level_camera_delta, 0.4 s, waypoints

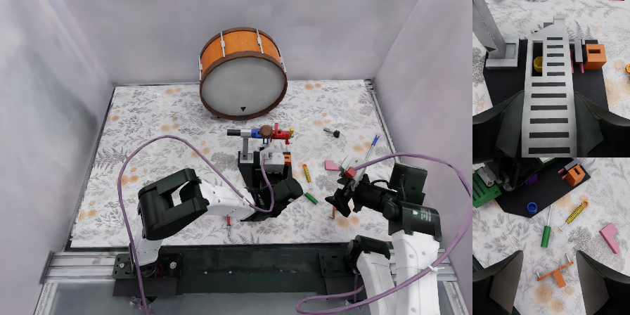R 263 694 303, -61 52 59, 63 -13 76, 60. L 89 784 407, 6 34 94, 100 -3 -5, 54. Camera 853, -2 86 51, 100 2 0

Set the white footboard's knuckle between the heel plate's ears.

R500500500500500500501 L501510500500500500459
